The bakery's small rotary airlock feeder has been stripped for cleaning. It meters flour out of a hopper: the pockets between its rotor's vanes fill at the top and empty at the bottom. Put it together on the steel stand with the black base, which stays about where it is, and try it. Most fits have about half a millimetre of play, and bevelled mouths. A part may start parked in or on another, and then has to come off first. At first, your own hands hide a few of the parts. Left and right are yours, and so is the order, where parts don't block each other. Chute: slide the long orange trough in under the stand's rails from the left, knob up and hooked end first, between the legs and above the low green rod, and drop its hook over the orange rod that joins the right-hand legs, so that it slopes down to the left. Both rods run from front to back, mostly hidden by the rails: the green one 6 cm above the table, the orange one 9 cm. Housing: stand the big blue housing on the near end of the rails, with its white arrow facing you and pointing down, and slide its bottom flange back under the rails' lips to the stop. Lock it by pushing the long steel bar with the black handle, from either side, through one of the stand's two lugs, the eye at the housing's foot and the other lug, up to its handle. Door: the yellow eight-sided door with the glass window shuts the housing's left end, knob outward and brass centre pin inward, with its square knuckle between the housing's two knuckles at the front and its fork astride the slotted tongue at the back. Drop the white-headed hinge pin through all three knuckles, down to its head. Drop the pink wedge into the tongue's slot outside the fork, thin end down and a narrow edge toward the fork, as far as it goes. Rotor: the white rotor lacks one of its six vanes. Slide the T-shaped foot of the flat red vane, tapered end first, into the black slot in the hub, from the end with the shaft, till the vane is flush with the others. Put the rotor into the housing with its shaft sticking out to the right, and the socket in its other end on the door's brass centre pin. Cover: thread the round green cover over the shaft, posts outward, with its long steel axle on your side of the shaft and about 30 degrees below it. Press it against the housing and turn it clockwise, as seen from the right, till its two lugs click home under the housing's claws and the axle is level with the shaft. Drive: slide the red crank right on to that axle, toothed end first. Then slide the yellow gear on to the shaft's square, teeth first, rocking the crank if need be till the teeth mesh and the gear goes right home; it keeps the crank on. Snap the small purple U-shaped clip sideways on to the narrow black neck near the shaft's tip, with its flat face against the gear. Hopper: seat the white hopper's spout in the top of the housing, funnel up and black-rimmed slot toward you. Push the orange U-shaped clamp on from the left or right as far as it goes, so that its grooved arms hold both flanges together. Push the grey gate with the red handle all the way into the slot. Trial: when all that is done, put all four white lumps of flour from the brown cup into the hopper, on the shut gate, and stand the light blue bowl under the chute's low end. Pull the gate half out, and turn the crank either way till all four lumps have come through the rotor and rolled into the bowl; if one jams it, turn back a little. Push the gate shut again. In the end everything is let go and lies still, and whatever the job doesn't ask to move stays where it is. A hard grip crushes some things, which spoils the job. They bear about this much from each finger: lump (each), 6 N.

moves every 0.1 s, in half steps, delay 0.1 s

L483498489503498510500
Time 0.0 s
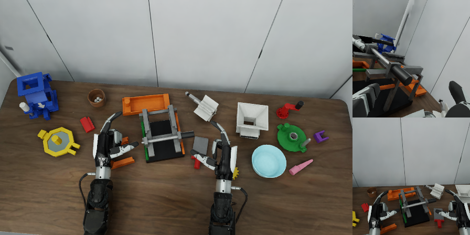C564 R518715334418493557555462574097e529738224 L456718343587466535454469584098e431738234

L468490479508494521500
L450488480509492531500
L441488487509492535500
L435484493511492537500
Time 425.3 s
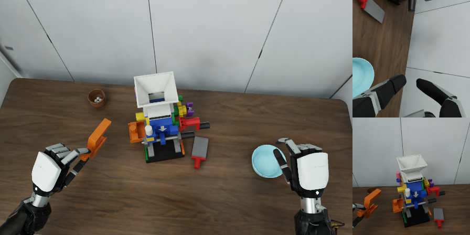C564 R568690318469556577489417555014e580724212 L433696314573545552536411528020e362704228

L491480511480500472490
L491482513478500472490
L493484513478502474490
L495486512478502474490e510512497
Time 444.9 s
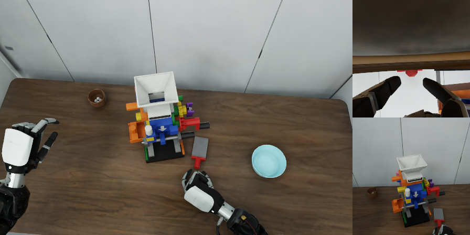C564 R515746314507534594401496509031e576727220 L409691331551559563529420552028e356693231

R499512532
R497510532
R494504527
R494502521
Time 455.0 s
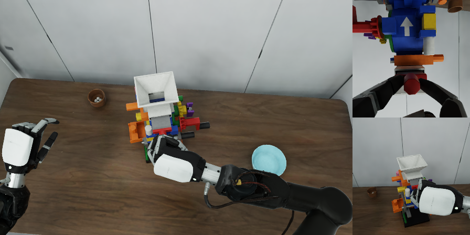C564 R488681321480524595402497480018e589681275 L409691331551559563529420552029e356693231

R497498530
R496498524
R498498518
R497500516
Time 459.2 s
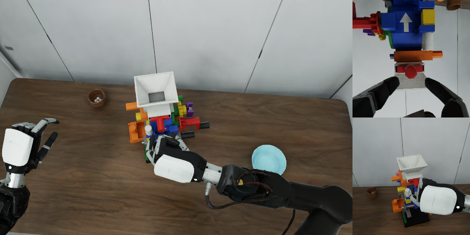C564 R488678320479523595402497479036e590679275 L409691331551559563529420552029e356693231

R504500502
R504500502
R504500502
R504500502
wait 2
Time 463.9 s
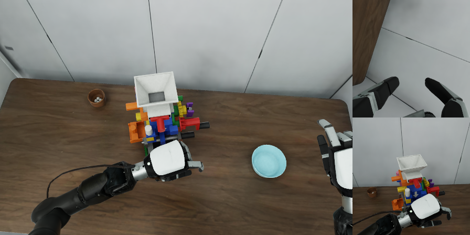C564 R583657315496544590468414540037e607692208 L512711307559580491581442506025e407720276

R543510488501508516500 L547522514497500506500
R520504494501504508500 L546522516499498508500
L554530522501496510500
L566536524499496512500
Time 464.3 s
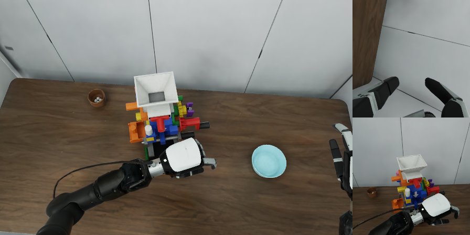C564 R591659313497543590477412541037e604695206 L522717310555583490584446508025e416720279

L547522514499498508500
L548520516501498508500
L556528521503496512500
Re494512504 L566534524501494514500e575492506
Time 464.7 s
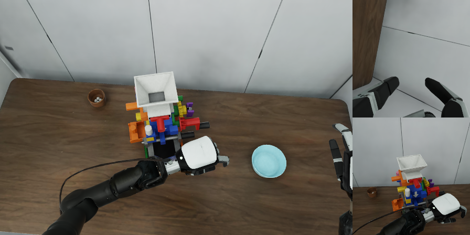C564 R591659313497543590478412541037e604695206 L532722314549586491587452510025e426719281

Re494514504 L549518512501498508500e554496501
L549518510503498508500
L556524519507496511500
L562528521505494514500
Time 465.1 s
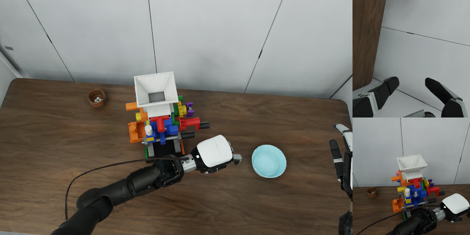C564 R591659313496542590479411541037e603697206 L542728317543590494590458512025e438718282

L551518510503498510500
L543512510505498508500
L537512511509496507500
L533514511507496509500
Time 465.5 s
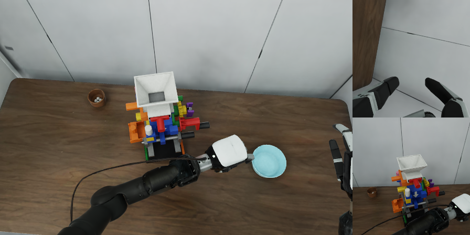C564 R591659313496543590479411541037e603697206 L551732319537593497592463513025e448715283

L531510505505498508500
L525506508506498505500
L519504508504498504500
L517504507504498504500
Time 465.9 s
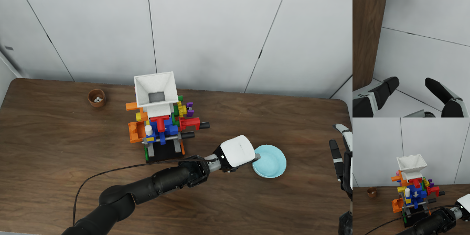C564 R591659313496543590479411541037e603697206 L556734320533594500593467514025e454712283

L515504507504498504500
L515504507504498504500e515482509
L515504507504498504500e517482509
L510502505
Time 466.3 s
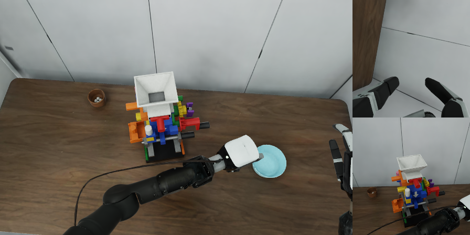C564 R591659313496543590479411541037e603697206 L559735321531595502594469515025e457711284

L506500501
hold
L500500504
L500498504
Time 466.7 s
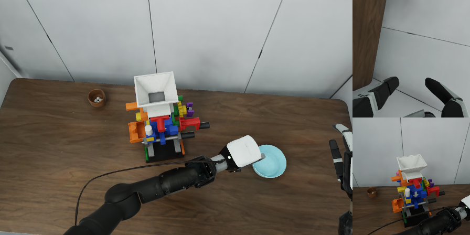C564 R591659313496543590479411541037e603697206 L560735322530595503594469514025e458710284

hold
hold
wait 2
L506514499
L512526501
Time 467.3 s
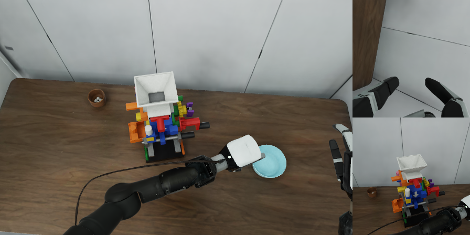C564 R591659313496543590479411541037e603697206 L560735322531595504594469515025e459709284

L514534497498498500500
L514534495
L511526493
L507524493
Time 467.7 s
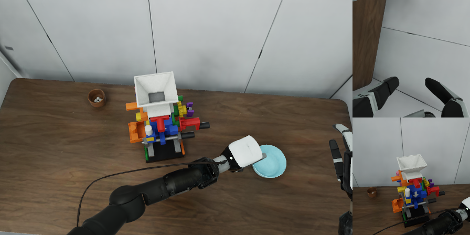C564 R591659313496543590479411541037e603697206 L562740323532595504593468516025e462709282

L506522496
L506520496
L503514494500502500478
L501508494500502500478
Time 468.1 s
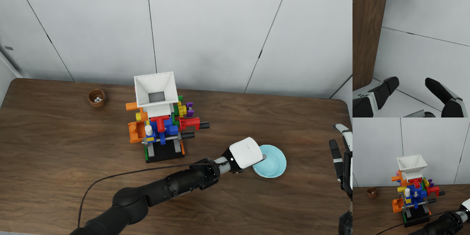C564 R591659313496543590479411541037e603697206 L563743323531595504593468517014e464709281

L501504494
L501504494
L500504496
L500484496
L500464496
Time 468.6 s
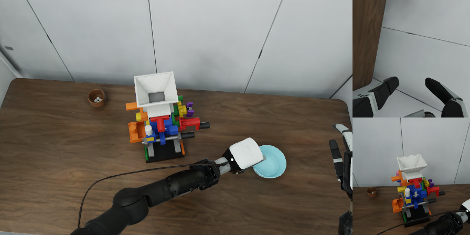C564 R591659313496543590479411541037e603697206 L564743323531595504593468516004e464709281

L502448500
L502440504e488482525
L499458508e490484521
L499478508
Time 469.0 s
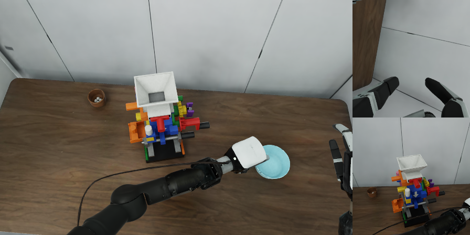C564 R591659313496543590479411541037e603697206 L564736321531595503594469516004e463708283

L498494502
hold
L498496504
L498496504
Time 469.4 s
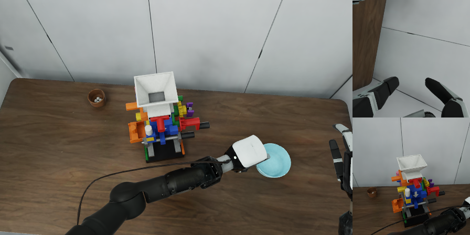C564 R591659313496543590479411541037e603697206 L564734321531595503594468515004e462707284

L500498502
L500498502
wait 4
L473494488498504496500
L446488477494510495500
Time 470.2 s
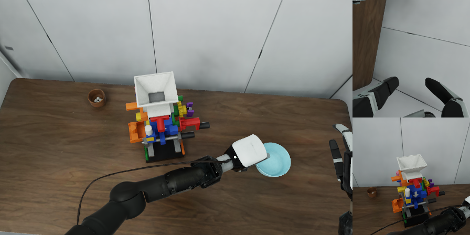C564 R591659313496543590479411541037e603697206 L564733321532595503594468515004e461707285

L436492475493510493500
L430496482494508495500
L428494480494508495500
L424490480496510494500
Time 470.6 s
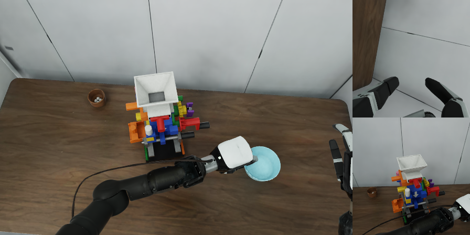C564 R591659313496543590479411541037e603697206 L552731317535593498593465511004e448711287

L449496490498506496500
L449496490498504498500
L440492483496506498500
L430486478497508494500e430522484
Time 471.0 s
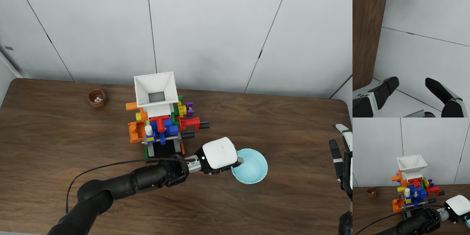C564 R591659313496543590479411541037e603697206 L541729315537593494593463508004e436714287

L449494492e454518484
L449496490
L438492483498502498500
L428486480
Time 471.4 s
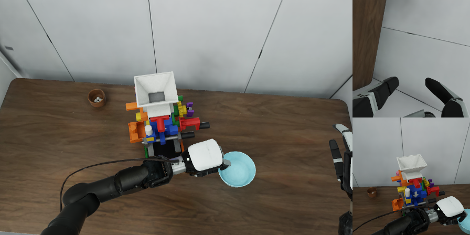C564 R591659313496543590479411541037e603697206 L530727312539592492592461506004e426716285

L449496492
L451494488498502500500
L440490481
L424486480
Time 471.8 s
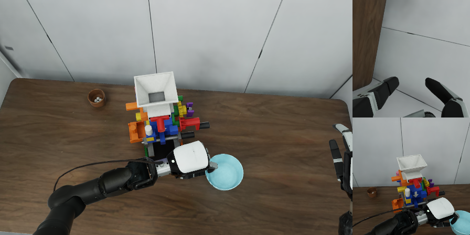C564 R591659313496543590479411541037e603697206 L520725310539591490592461505004e415716283

L449496490e456508476
L451496486e458508473
L440492481500498500500
L426488478
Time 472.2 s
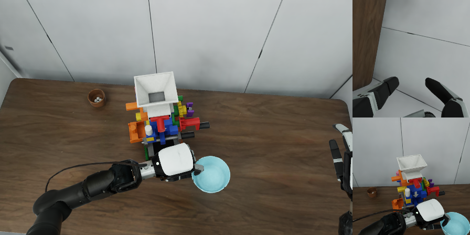C564 R591659313496543590479411541037e603697206 L509723307539592490592461505004e406716279

L449496488
L449496490502496502500
L439492485502496502500
L424490480502494504500
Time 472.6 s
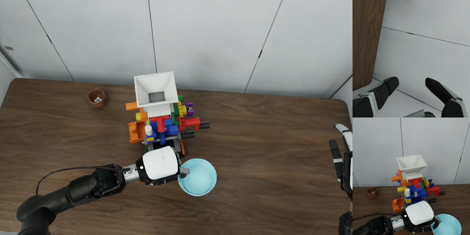C564 R591659313496543590479411541037e603697206 L498721304539592492592462506004e395715275

L449498490500494504500
L451498490500494504500
L439496489500492504500
L421494487503488506500
